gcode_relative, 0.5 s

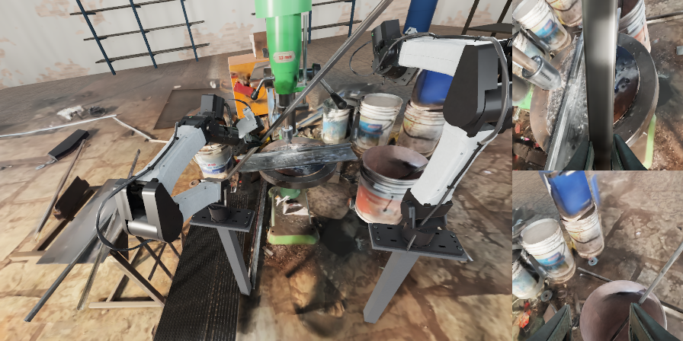R 424 -286 326, 72 -58 -38, -67 -72 -19, 38. L 181 176 202, 59 -61 -52, -80 -41 -43, 13. Camera -418 -6 569, 75 25 -62, 23 -97 -12

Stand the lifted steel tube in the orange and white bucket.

T1 G91 G1 X-22.0 Y31.7 Z23.0 A-1.1 B-1.7 C6.8 S43.7
T2 G91 G1 X-12.4 Y-34.9 Z31.8 A-9.7 B2.1 C2.0 S0.0
